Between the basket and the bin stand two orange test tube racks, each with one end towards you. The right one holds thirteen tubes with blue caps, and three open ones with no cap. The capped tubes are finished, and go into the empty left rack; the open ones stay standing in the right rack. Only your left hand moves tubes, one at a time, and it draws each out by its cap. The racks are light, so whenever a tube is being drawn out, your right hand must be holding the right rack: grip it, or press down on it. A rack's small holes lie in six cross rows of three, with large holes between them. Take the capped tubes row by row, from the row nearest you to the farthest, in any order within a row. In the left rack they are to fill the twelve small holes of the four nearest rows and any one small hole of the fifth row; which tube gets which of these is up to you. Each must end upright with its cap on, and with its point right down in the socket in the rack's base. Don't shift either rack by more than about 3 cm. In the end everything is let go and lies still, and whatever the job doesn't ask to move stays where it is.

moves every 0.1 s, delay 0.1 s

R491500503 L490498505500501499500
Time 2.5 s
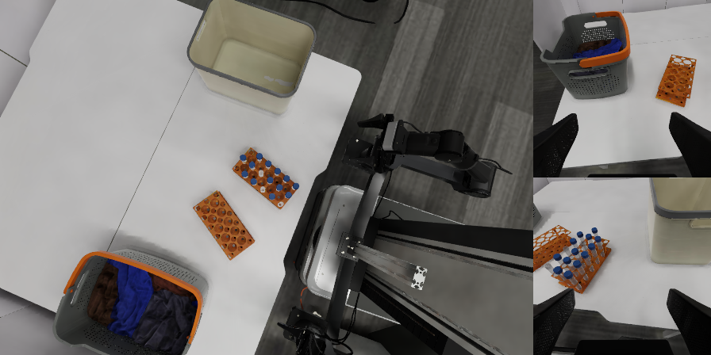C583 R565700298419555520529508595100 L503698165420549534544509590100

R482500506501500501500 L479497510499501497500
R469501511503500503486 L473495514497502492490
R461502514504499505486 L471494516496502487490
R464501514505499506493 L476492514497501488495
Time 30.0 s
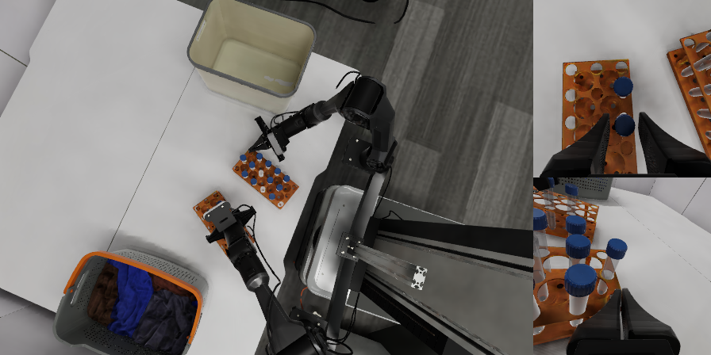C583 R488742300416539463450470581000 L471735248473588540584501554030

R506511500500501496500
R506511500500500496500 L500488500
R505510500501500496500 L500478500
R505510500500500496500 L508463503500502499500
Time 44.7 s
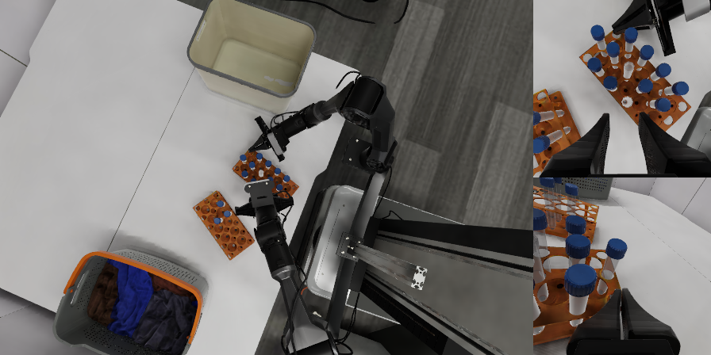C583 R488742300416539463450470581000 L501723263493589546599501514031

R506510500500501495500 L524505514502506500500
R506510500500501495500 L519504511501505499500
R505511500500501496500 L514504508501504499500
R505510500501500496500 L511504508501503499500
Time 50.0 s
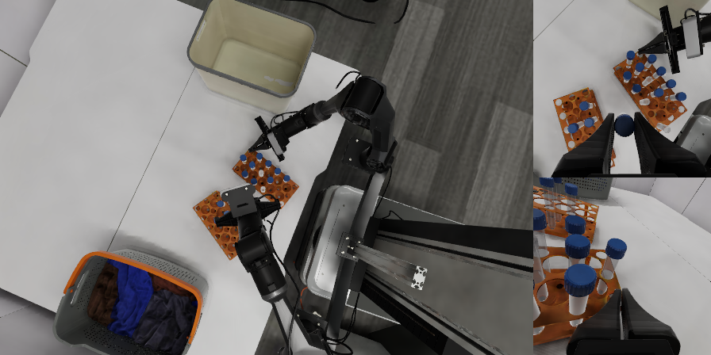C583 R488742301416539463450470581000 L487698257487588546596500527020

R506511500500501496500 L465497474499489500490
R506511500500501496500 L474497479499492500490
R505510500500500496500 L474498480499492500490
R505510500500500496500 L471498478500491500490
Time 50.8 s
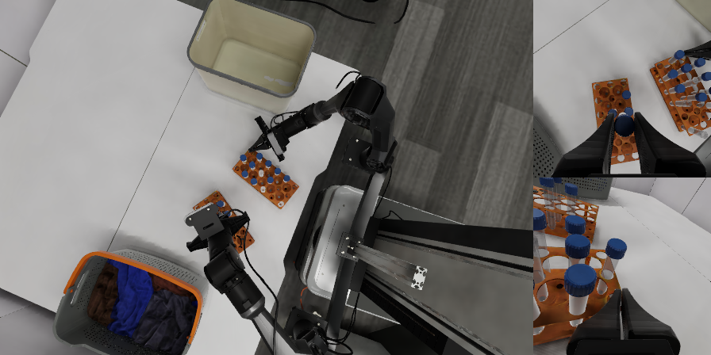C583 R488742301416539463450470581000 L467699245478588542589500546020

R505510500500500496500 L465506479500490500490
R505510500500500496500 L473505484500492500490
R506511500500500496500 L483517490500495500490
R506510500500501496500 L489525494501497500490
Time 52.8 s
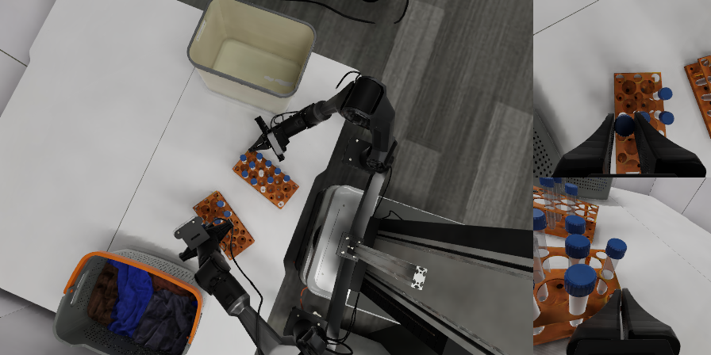C583 R488742301416539463450470581000 L456719238473588539582500557020

R505510500500501496500
R506511500500501496500
R506511500500500496500
R505510500500500496500
R505510500500500496500
R505510500500501496500 L500505498
R506510500500501496500 L500509497
R505510500500500496500 L500523498
R505510500500500496500 L500534499
R505510500500500496500 L500529500
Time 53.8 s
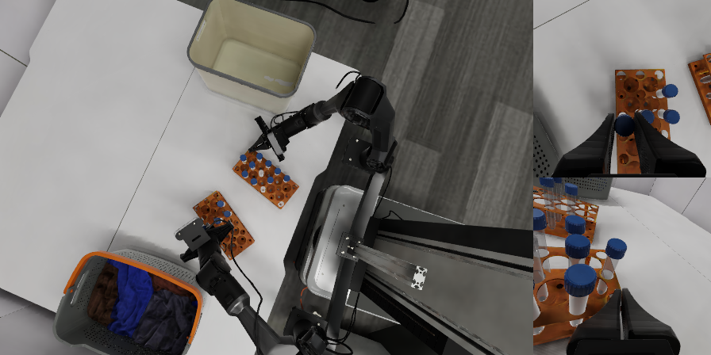C583 R488742301416539463450470581000 L456725237473588539582500557020

R506511500500500496500 L499525500
R506511500500501496500 L499522501
R506511500500501496500 L499518501
R505510500500500496500 L500514501
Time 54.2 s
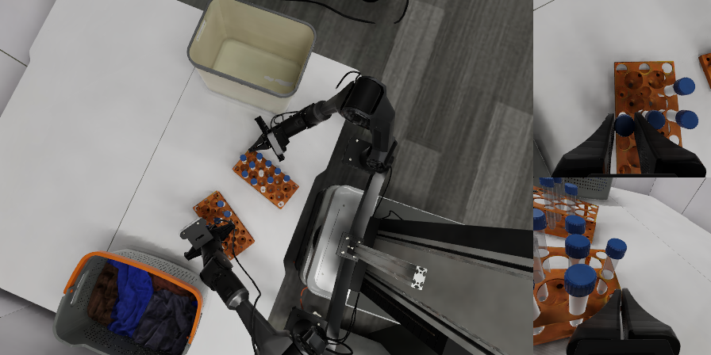C583 R488742301416539463450470581000 L456734237473588539582499557020

R505510500500500496500 L500506501
R505510500500500496500 L500501501
R506510500500500496500 L500499501500500500514
R506510500500501496500 L500499500500500500511
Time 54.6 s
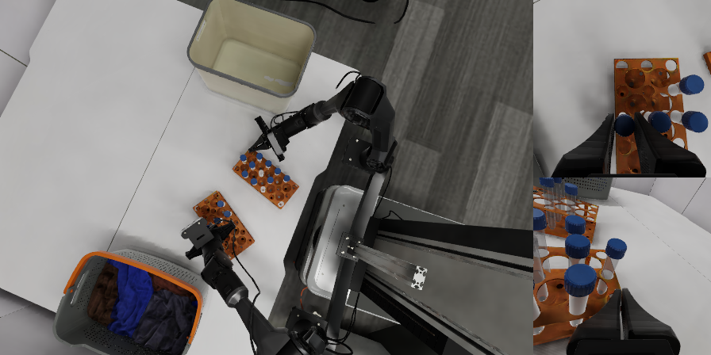C583 R488742301416539463450470581000 L456735237473588539582499557022

R506511500500501496500 L500499500500500500506
R505510500500500496500
R505510500500500496500
R505510500500500496500
R505510500500501496500 L500489500
R506511500500501496500 L500478500
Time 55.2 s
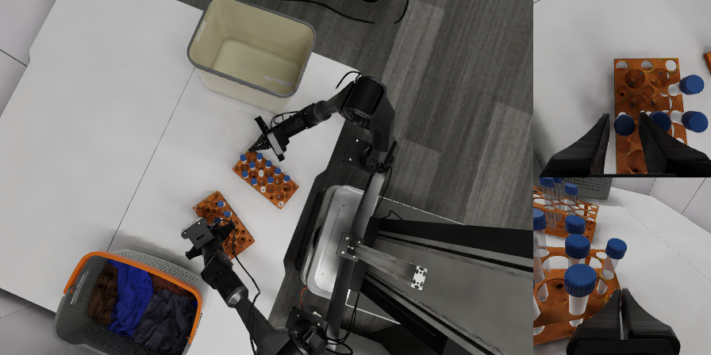C583 R488742301416539463450470581000 L456735237473588539582499557031

R506511500500500496500 L509464506500503500500
R505510500500500496500 L517454510500505501500
R505510500500500496500 L527464516499507501500
R505510500500501496500 L536479521499508500500
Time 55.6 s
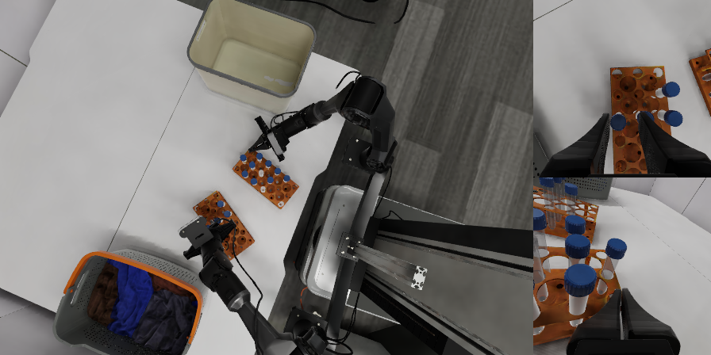C583 R488742301416539463450470581000 L459723240474587541584500554031

R506511500500501496500 L539490522499509500500
R506510500500500496500 L539494522499509500500
R505510500500500496500 L539495522499509500500
R505510500500500496500 L539496521499508500500
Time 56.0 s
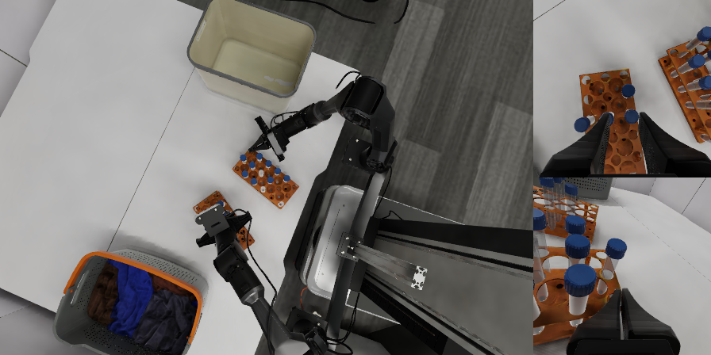C583 R488742301416539463450470581000 L470721247478588543589500546031

R505510500501500496500 L539497521500508500500
R506510500500501496500 L539497522500509500500
R506511500500501496500 L538497522500509500500
R505510500500500496500 L538498523500509501500
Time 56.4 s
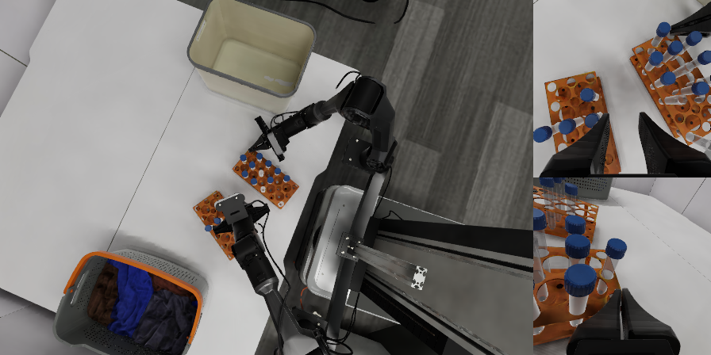C583 R488742301416539463450470581000 L484721255484588545594499535031

R505510500500500496500 L538500524500508501500
R505510500500500496500 L537503523499508500500
R506511500500501496500 L537504524499508500500
R506510500500501496500 L537504524500508500500
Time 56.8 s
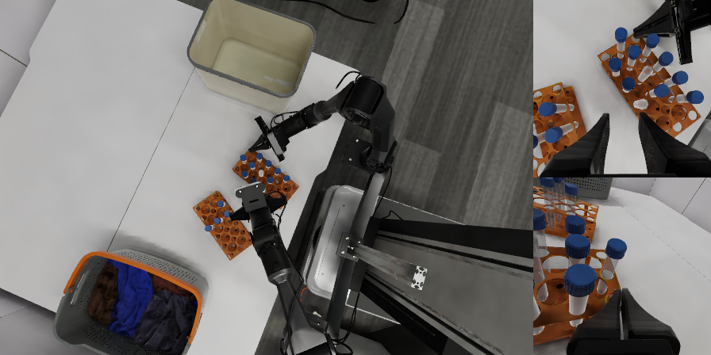C583 R488742301416539463450470581000 L495721262487588546596499527031

R505510500500500496500 L537505523499508501500
R505510500500500496500 L536505522499507501500
R505510500500500496500 L532505520500506501500
R506511500500500496500 L527505516500505500500
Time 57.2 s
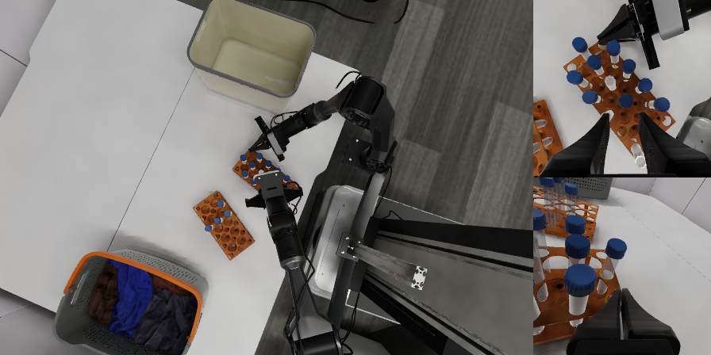C583 R488742301416539463450470581000 L508723270492588547598499518031

R506510500500501496500 L522504513500504500500
R506510500500501496500 L517502512500503501500
R505510500500500496500 L514503510500503501500
R505510500500500496500 L512504508
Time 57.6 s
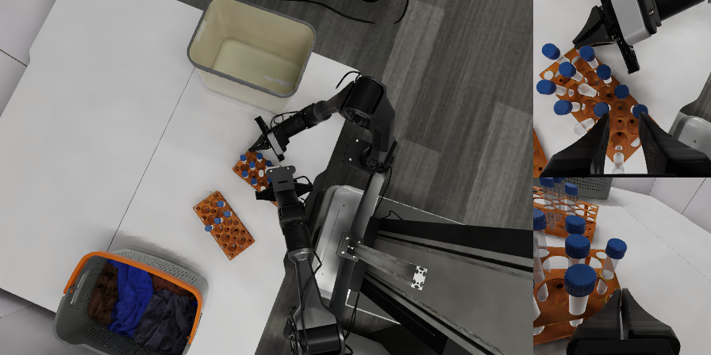C583 R488742301416539463450470581000 L514725274494588547599499514031

R505510500500500496500 L510505507
R506510500500501496500 L509504507500502501500
R506510500500500496500 L508503507
R505510500500500496500 L508502507
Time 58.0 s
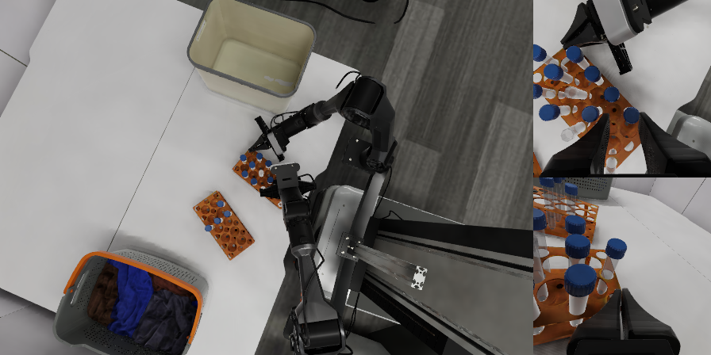C583 R488742301416539463450470581000 L517727275495589546599499512031

R505510500501500496500 L507502507502502501500
R506510500500501496500 L505501505
R506511500500500496500 L504499504
R505510500500500496500 L503500502
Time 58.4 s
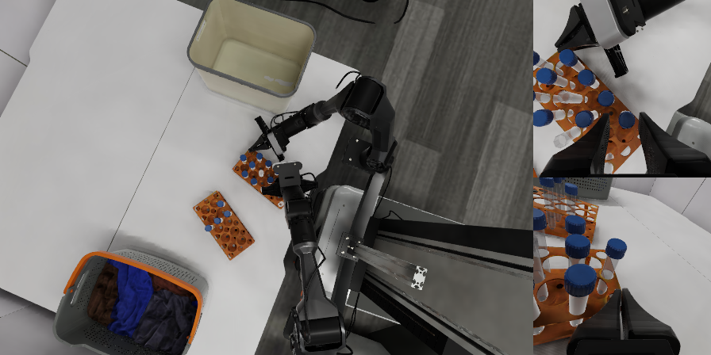C583 R488742301416539463450470581000 L518727276495588548599500512031

R505510500500500496500 L503501501
R506510500500501496500 L503501501
R506511500500501496500 L503501501
R505510500500500496500 L502501501
R505510500500500496500
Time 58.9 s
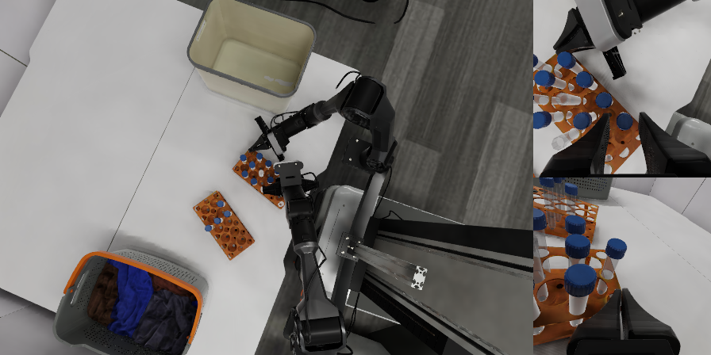C583 R488742301416539463450470581000 L519727277495588548599500511031

R505510500500500496500
R506510500500500496500
R506511500500501496500
R506511500500501496500
R505510500500500496500 L500510500
R505510500500500496500 L500519500
R505510500500500496500 L501523500
R506510500500500496500 L501521500
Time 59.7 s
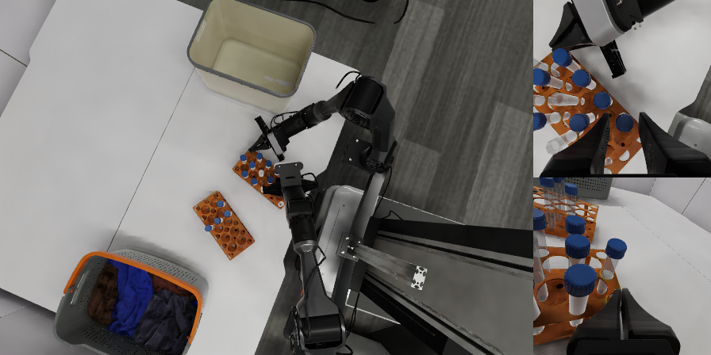C583 R488742301416539463450470581000 L519732277495588548599500511031

R506511500500500496500 L500512500
R506511500500501496500 L500504500
R506510500500501496500
R505510500500500496500
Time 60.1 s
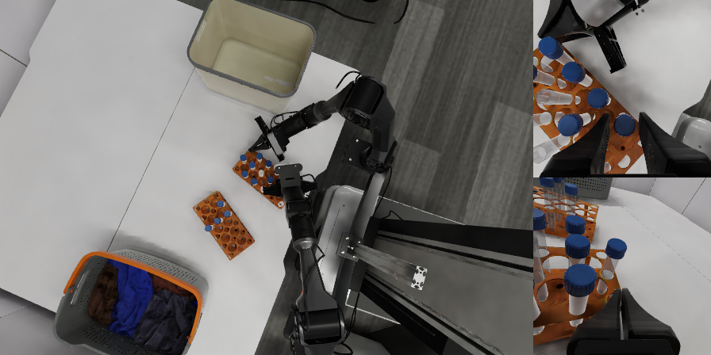C583 R488742301416539463450470581000 L519735277495588548599500510031

R505510500500500496500
R505510500500500496500
R506511500500501496500 L500499500500500499482
R506510500500501496500 L500499500500500499482
R505510500500500496500 L499499500500500500491
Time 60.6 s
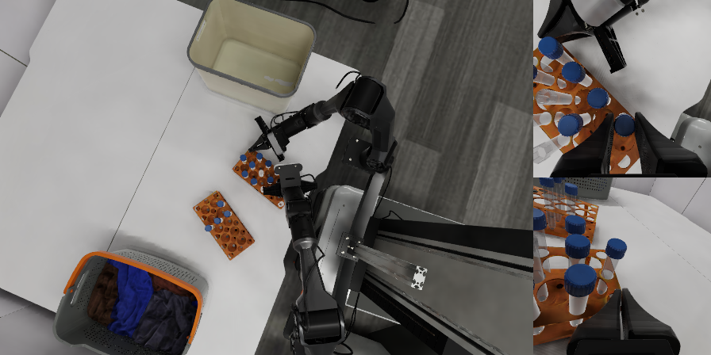C583 R488742301416539463450470581000 L519735277495588548599500510021

R505510500500500496500 L499499500500499500493
R505510500500500496500 L499499500500499500493
R506510500500500496500 L499499500500500500493
R506511500500501496500 L499488500
R506511500500501496500 L499477500
R505510500500500496500 L499456500
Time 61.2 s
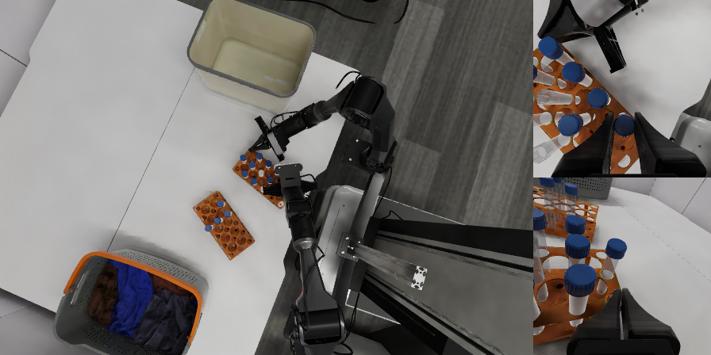C583 R488742301416539463450470581000 L519734277495588547599500510020

R505510500500500496500 L499439501
R505510500500500496500 L499430500
R506510500500500496500 L499429498
R506510500500501496500 L488442487499497500490
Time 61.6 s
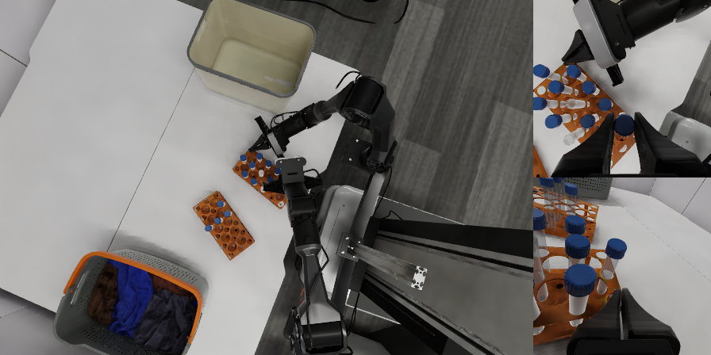C583 R488742301416539463450470581000 L519716278495587548600500510020

R506511500500501496500 L477455477498493500490
R505510500501500496500 L468477470498491500490
R505510500500500496500 L464492469499489500490
R505510500500500496500 L463502468499489500490
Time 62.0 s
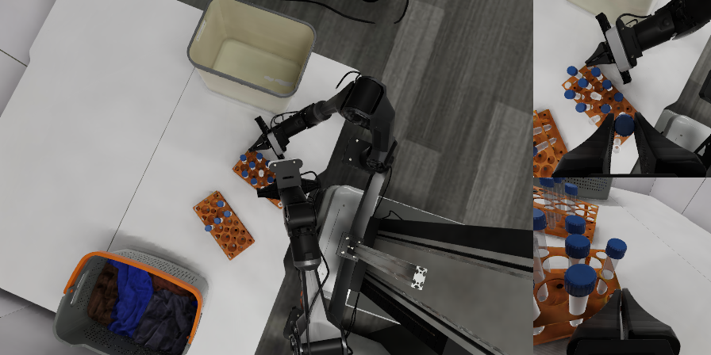C583 R488742301416539463450470581000 L511702271492588547599500517020

R505510500500501496500 L475503480500493500490
R506510500500500496500 L475504481501493500490
R506511500500500496500 L471504479502492501490
R505510500500500496500 L468506475502490501490
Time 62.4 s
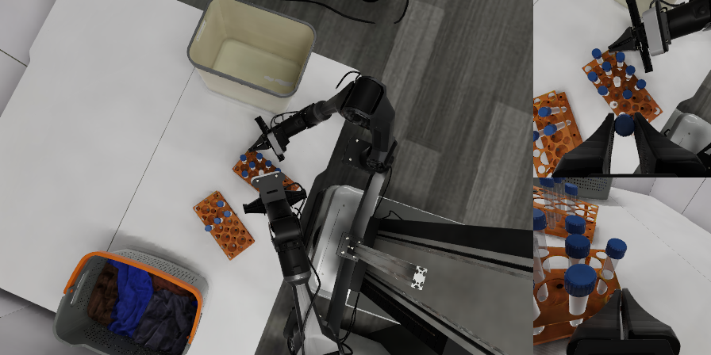C583 R488742301416539463450470581000 L503705263488588545597500526020

R505510500500501496500 L476503483501493501490
R506510500500501496500 L476505483501493501490
R506511500500500496500 L472507479501491501490
R505510500501500496500 L468510474501490501490
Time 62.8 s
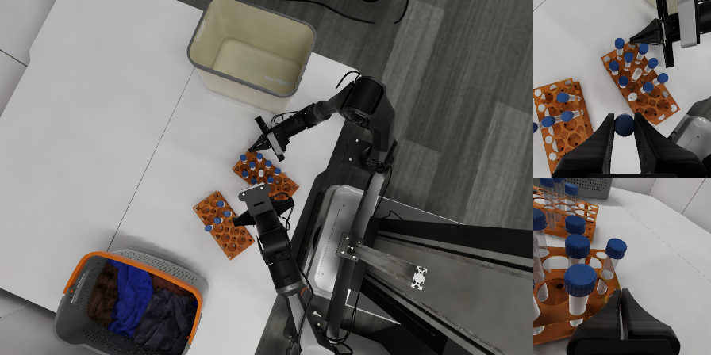C583 R488742301416539463450470581000 L495707256484588544594500534020

R505510500500500496500 L476506482501492501490
R505510500500501496500 L476507483502492501490
R505510500500501496500 L476509482502492501490
R505510500500500496500 L474510480502492501490
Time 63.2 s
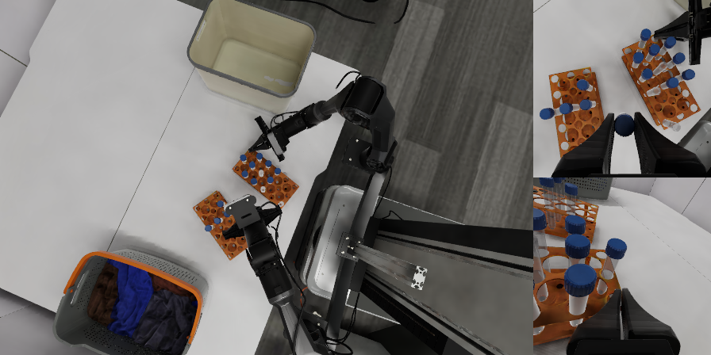C583 R488742301416539463450470581000 L487711249480588542590500543020

R505510500500500496500 L476509482501493501490
R506510500500500496500 L485504489501495501490
R506511500500500496500 L490504493501496501490
R506511500500500496500 L491505494501497501490
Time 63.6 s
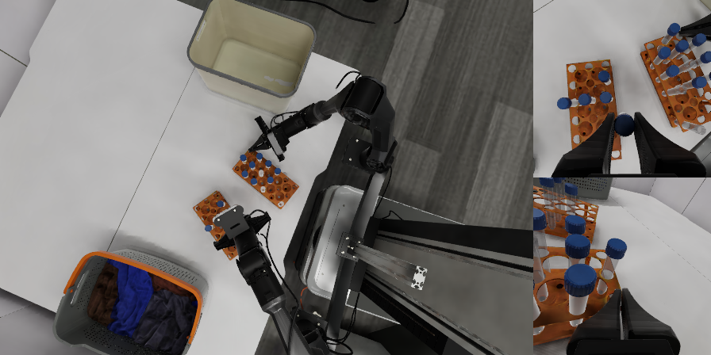C583 R488742301416539463450470581000 L481714244477588541587500549020

R505510500500501496500 L490506493501497501490
R505510500500501496500 L490506494501497501490
R505510500500500496500 L491505495501497501490
R505510500500500496500 L493504495
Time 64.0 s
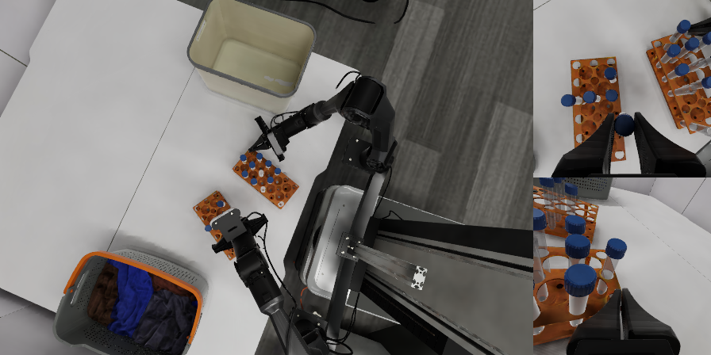C583 R488742301416539463450470581000 L479716243476588540586500551020

R506511500500500496500 L493504495
R506511500500500496500 L492505495501498501490
R506510500500500496500 L494503496
R506511500500501496500 L496501498
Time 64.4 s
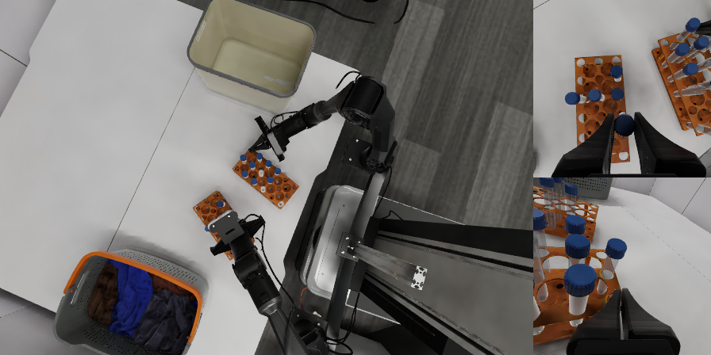C583 R488742301416539463450470581000 L477719241475588540585500553020

R506511500500501496500 L498499499
R505510500500500496500 L498498500
R505510500500500496500 L498498500
R505510500500500496500 L498498500
R506511500500500496500 L498499500
R506511500500501496500
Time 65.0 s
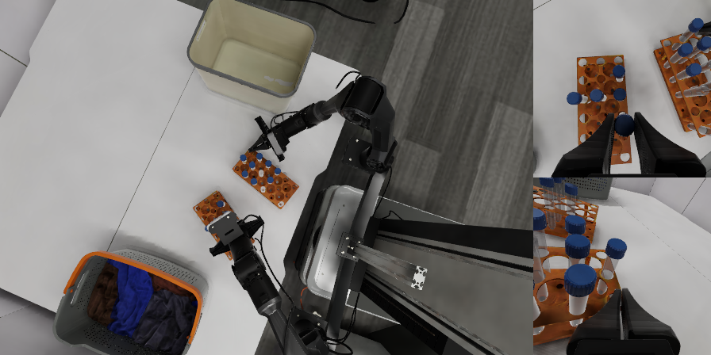C583 R488742301416539463450470581000 L477719241474588540584500554020

R506511500500501496500
R505510500500500496500
R505510500500500496500
R505510500500500496500 L501506499
R505510500500500496500 L502511498
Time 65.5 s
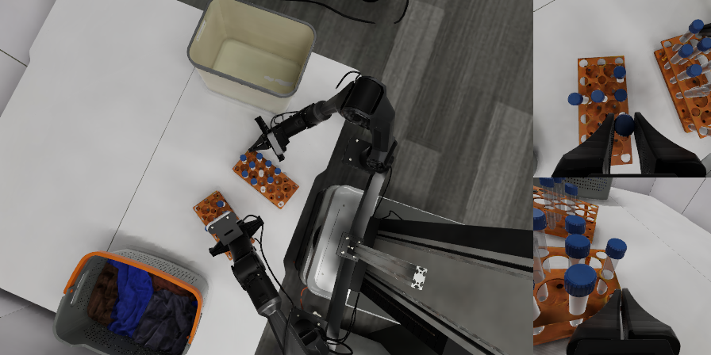C583 R488742301416539463450470581000 L476719241474587541584500553020

R506511500500501496500 L502525498
R506511500500501496500 L501535500
R505510500500500496500 L500530501
R505510500500500496500 L500529501
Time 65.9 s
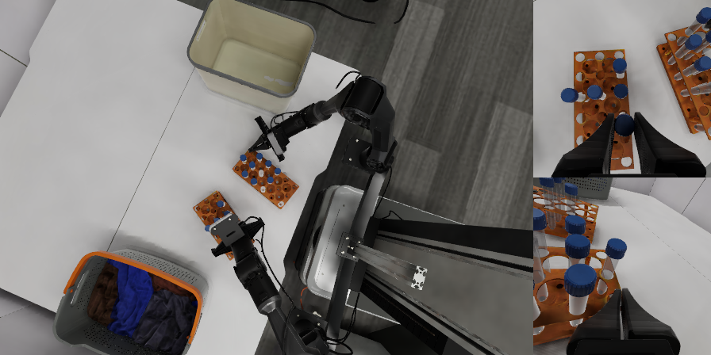C583 R488742301416539463450470581000 L477727240474587541584500554020

R505510500500500496500 L500527501
R506510500500500496500 L500523501
R506511500500501496500 L500518501
R506511500500501496500 L500510501
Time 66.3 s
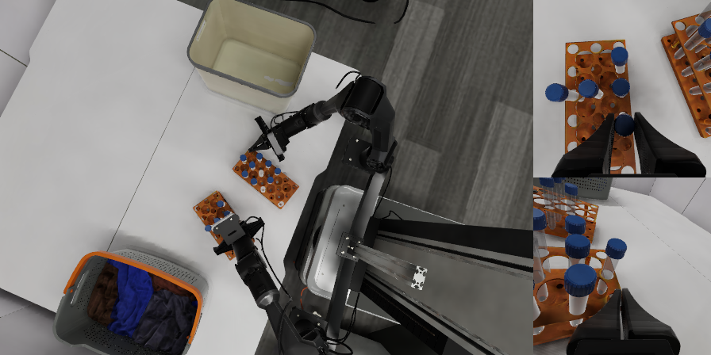C583 R488742301416539463450470581000 L477733240473587541585500553020

R505510500500500496500 L500506501
R505510500500500496500 L501505500499500499514
R505510500500500496500 L501505500499500499511
R506511500500500496500 L501505500499500499506
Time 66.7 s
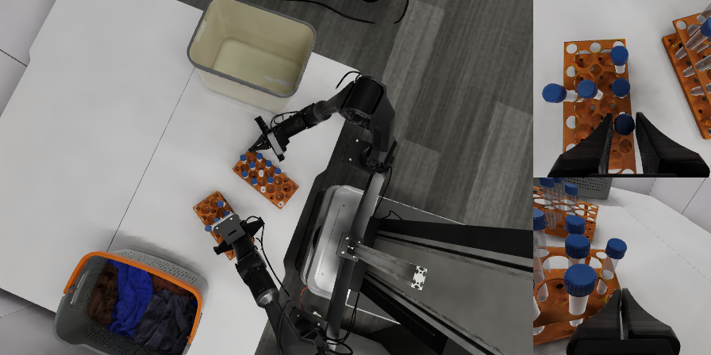C583 R488742301416539463450470581000 L477734240473587542584500553031

R506510500500501496500 L501504500
R506510500500501496500 L501503500
R505510500500500496500
R505510500500500496500 L500490500
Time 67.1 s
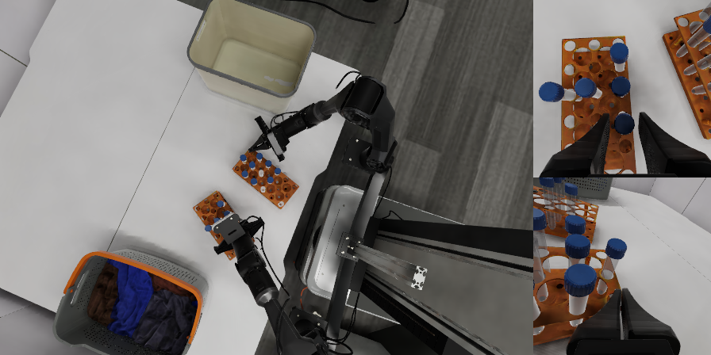C583 R488742301416539463450470581000 L477735240474587541584500554031

R505510500500500496500 L500479500
R505510500500500496500 L505464506500502500500
R506511500500501496500 L510452513500505500500
R506511500500501496500 L519461522500511500500
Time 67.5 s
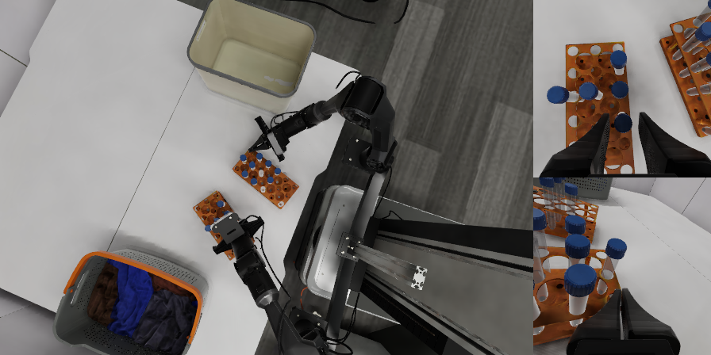C583 R488742301416539463450470581000 L477729241475588541585500553031

R506510500500500496500 L527475528499516500500
R505510500500500496500 L525488524499515500500
R505510500500500496500 L526496525499515500500
R505510500500500496500 L528499528498516500500
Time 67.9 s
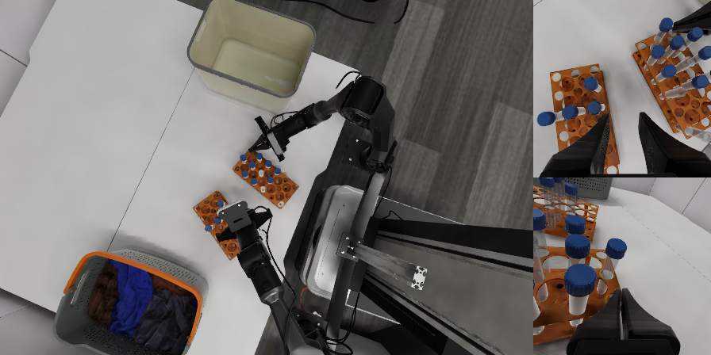C583 R488742301416539463450470581000 L483721250480587545592500540031

R505510500500501496500 L525499526499515500500
R506511500500501496500 L527500527499516499500
R506511500500500496500 L528502529499516499500
R505510500500500496500 L527502527499515500500
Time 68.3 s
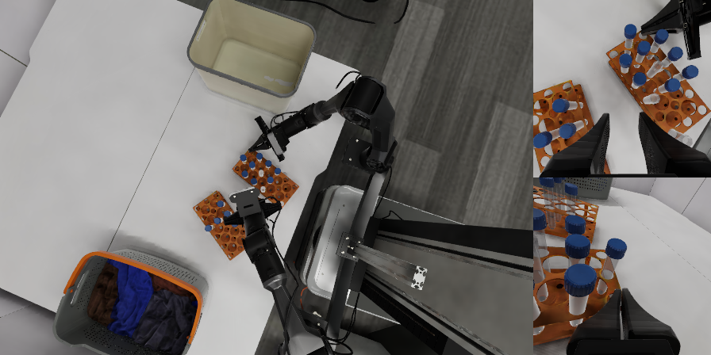C583 R488742301416539463450470581000 L491721259488587547597500524031

R505510500500500496500 L527503526499515500500
R505510500500501496500 L524503524499513500500
R506510500500500496500 L522503522499512500500
R505510500500500496500 L520503518499510499500
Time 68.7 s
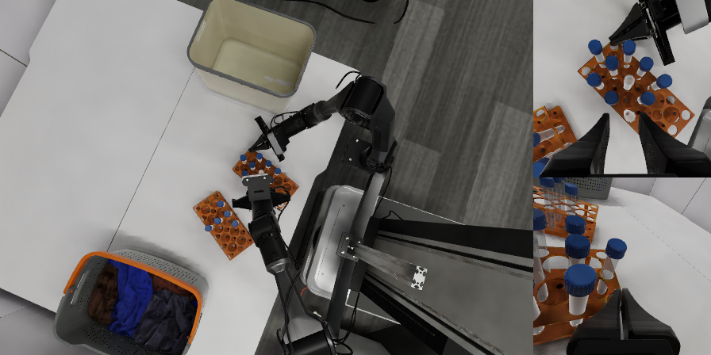C583 R488742301416539463450470581000 L498723268495587548600501509031

R505510500500500496500 L516502513499508499500
R506511500500501496500 L513503510499506499500
R506511500500501496500 L511503508499505500500
R505510500500500496500 L510503507499504500500
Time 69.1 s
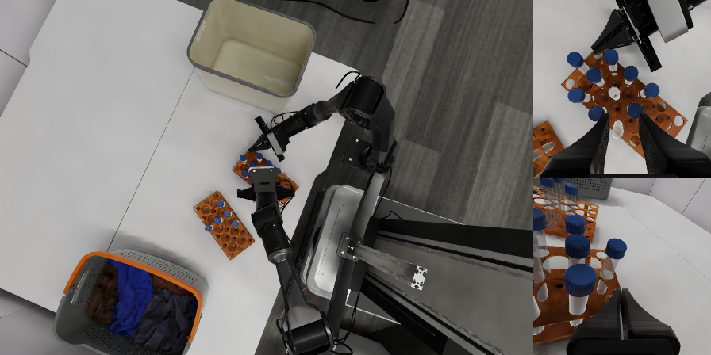C583 R488742301416539463450470581000 L502725273499588548600500501031

R505510500500500496500 L510503506500504500500
R505510500500500496500 L509503505500504500500
R506511500500501496500 L509502506500503500500
R506510500500501496500 L508502507500503500500
